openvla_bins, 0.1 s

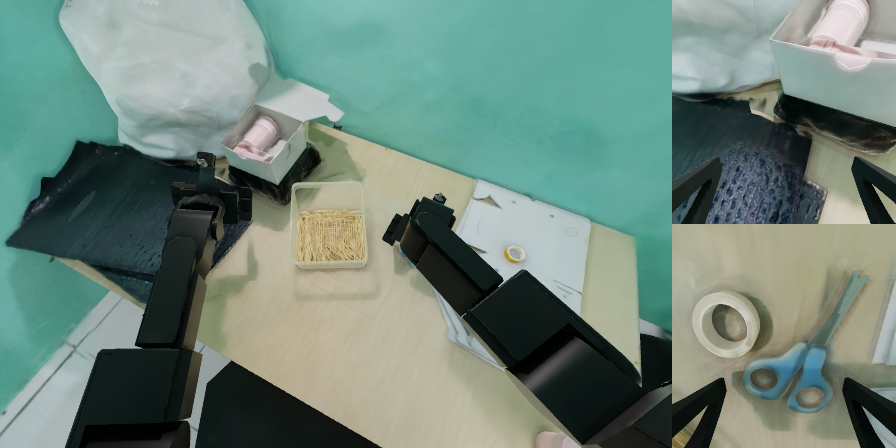R 176 63 687, 3 44 90, 86 44 -25, 91. L -247 -72 642, -10 -46 88, 99 7 14, 99. Base. Camera 645, 0 -50 -87

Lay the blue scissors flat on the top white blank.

129 129 129 127 129 128 236 128 128 128 128 128 128 253 128 128 128
